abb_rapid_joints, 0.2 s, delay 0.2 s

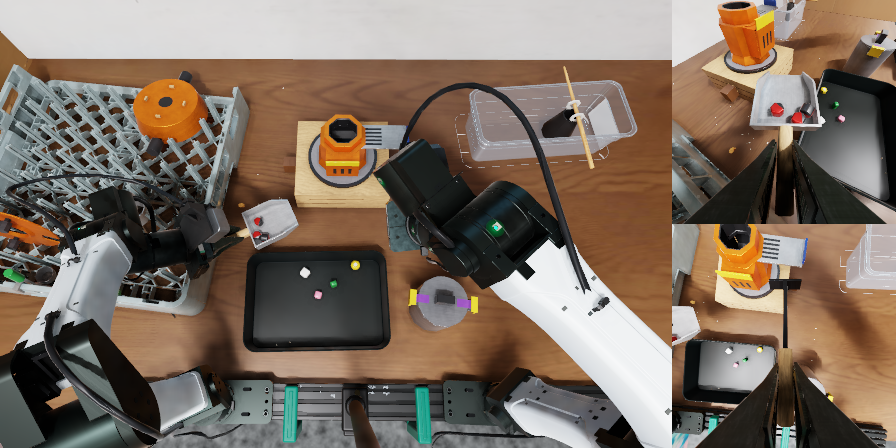R joints 42 83 84 -70 14 31, 269 -76 236, 43 4 -90, 11 -99 1, 14. L joints 23 87 48 -50 58 89, 274 217 121, 35 -76 -55, -91 -42 0, 14. Camera 64 35 789, 33 1 -94, 1 -100 0
T_ROB_R: MoveAbsJ [42.2,83.0,83.9,-69.7,14.4,31.5], vmax, fine, tool0;
T_ROB_R: g_MoveTo 13.6;
T_ROB_L: MoveAbsJ [23.0,86.7,47.7,-49.6,57.5,88.8], vmax, fine, tool0;
T_ROB_L: g_MoveTo 14.2;

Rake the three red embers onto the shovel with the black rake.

T_ROB_R: MoveAbsJ [27.7,94.0,97.5,-75.2,5.6,17.3], vmax, fine, tool0;
T_ROB_R: g_MoveTo 0.0;
T_ROB_L: g_MoveTo 0.0;
